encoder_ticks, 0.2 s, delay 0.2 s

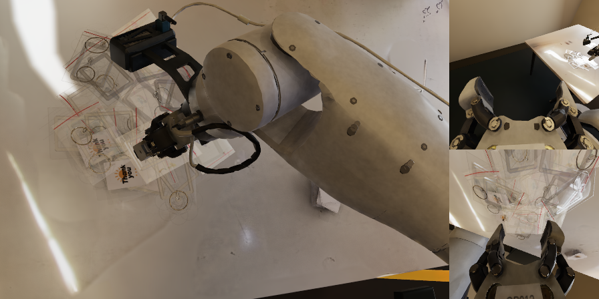R joints 23 -53 -35 -91 30 15 70, 435 -167 63, -3 14 -99, 48 -87 -14, 78. L joints 100 -57 -151 -122 0 -31 -81, 355 434 306, 88 -40 -26, -41 -91 1, 126. Camera 298 2 708, 18 -35 -92, -6 -94 35
2309,1447,1655,1012,2392,2217,2841,78,3189,1404,328,662,2048,1699,1132,126

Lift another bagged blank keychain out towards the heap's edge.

2299,1448,1650,1005,2388,2219,2827,77,3189,1404,328,662,2048,1699,1132,126
